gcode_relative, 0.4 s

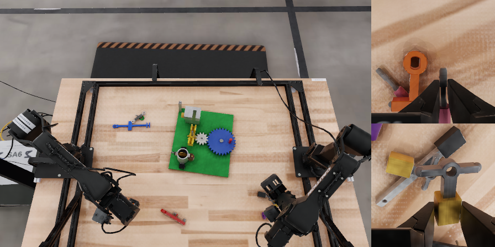R -132 -299 76, 46 -4 -89, 70 62 34, 20. L -168 276 53, -8 3 -100, 39 92 0, 5. Camera -306 25 1042, 42 0 -91, 0 -100 -1

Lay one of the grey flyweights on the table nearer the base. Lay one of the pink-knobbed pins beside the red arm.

T1 G91 G1 X52.4 Y49.5 Z-18.0 A-0.3 B9.6 C-6.8 S2.1
T2 G91 G1 X5.8 Y-64.8 Z30.3 A-0.6 B2.9 C37.3 S0.0
